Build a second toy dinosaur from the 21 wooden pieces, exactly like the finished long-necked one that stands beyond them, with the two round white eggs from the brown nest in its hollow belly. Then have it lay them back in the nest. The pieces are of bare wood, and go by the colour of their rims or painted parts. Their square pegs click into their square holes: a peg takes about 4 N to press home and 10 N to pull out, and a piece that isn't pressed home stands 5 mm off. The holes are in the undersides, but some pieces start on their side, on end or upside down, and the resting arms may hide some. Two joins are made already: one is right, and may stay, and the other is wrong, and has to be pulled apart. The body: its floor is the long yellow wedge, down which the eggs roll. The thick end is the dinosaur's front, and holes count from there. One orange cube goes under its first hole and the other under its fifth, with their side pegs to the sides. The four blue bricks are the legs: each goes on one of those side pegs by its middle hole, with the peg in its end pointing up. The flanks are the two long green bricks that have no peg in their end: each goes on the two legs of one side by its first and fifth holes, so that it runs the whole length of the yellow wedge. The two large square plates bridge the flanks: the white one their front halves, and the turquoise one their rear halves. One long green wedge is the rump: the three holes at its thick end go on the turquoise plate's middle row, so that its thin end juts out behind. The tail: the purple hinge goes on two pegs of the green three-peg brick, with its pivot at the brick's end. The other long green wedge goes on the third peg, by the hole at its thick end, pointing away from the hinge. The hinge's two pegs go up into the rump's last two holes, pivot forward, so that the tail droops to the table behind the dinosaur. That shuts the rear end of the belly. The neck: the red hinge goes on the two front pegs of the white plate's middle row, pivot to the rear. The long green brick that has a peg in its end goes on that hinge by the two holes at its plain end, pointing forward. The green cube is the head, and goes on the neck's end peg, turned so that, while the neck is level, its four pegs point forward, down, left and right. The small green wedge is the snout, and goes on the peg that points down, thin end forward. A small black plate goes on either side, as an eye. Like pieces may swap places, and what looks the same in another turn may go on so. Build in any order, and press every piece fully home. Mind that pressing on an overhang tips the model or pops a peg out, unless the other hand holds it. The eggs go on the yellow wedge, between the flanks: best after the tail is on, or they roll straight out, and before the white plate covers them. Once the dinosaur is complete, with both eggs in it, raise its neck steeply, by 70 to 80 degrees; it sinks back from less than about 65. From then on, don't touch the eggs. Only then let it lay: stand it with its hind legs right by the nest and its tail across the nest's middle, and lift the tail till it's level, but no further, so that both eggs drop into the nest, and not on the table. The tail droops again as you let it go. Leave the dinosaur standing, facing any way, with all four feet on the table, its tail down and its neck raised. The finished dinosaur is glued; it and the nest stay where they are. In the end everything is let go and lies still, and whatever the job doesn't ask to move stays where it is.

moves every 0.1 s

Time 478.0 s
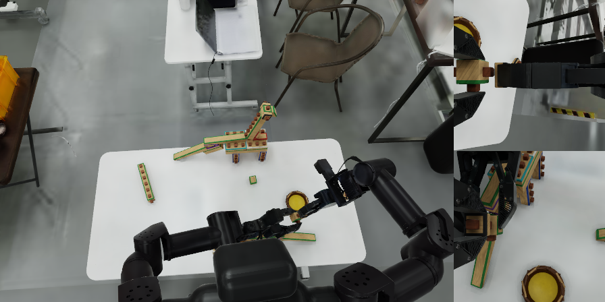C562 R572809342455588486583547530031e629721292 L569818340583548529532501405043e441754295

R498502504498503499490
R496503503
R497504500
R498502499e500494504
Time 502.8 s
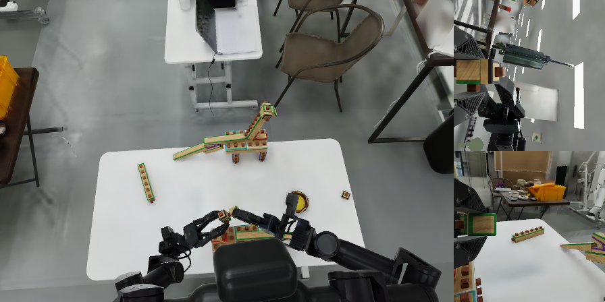C562 R506795340418540540541591493031e627739269 L499798336586464536530479407043e430764266

R499501500
R499501500
R498502499
R497502499
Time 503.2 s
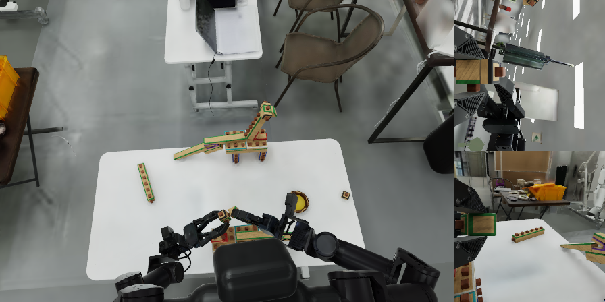C562 R506796340418540540541591493031e626740269 L499798336586464536530479407043e430764266

R498501499
hold
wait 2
R498502498
R496503497
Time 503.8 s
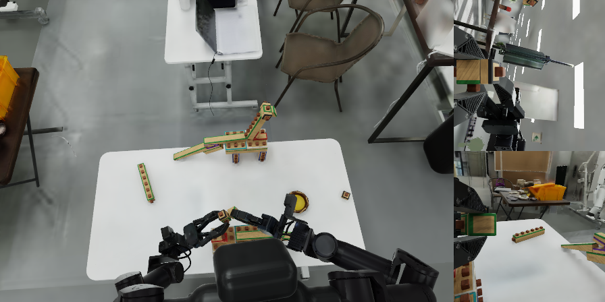C562 R505796340418540540541591493031e626740269 L499798337586464536530479407043e430764266

R496503497
R496502497
R496502496
R495503495499499501490
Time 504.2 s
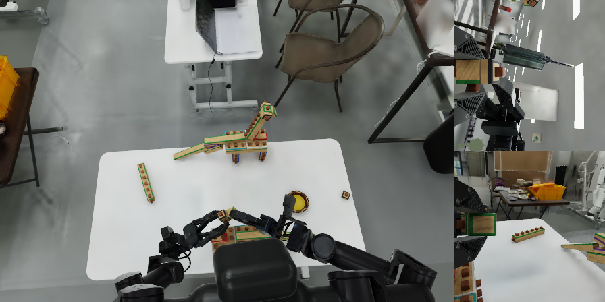C562 R504797340418540541541591493031e625741269 L499799337586464536530479407043e430764266

R494504494
R494504494
R493504492499498501490
R493504491498498501490 L502499499
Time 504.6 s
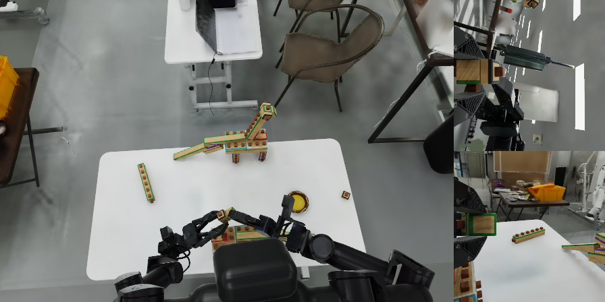C562 R503797340418540541540591493031e624742269 L498799337586465536530479407043e430764266

R492504490498497501490 L503498499
R500500500500500500490 L504498499
R500500500 L504497499
R500500499 L504497499
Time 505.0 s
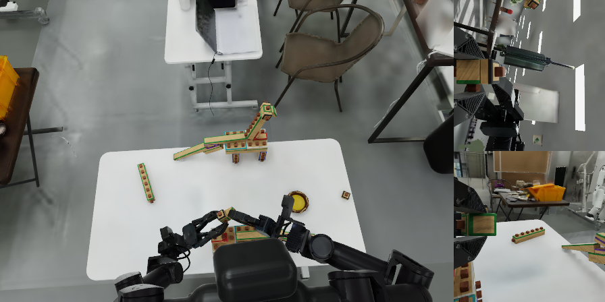C562 R503797340418540541540591493031e624742269 L498799337586465537531479407043e430764266

L504497499
R501499499 L504497499
R503497499 L504497499
R504496500500500499490 L503498499
R504496501 L502499499
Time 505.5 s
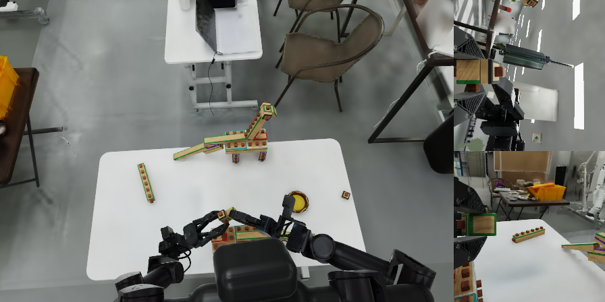C562 R504797339418540541541591493031e625741269 L499799337586464536530479407043e430764266

R502498501
R501498501
R501499501
R501499501
R501499501
R501499502
R501499502
R501499502
R501499502
R501499502
R501499501
R501499501
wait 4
R500499500
R499500499
R499500499501500500518
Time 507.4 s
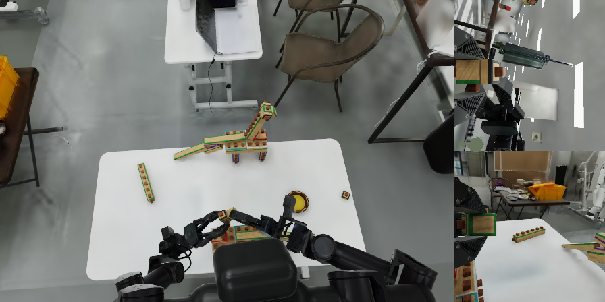C562 R504797339418540541541591493031e625741269 L500798336586464535529479407043e431764266

R499500500500500500518
R499500500500500500516
R499501498500500500507
R499501497
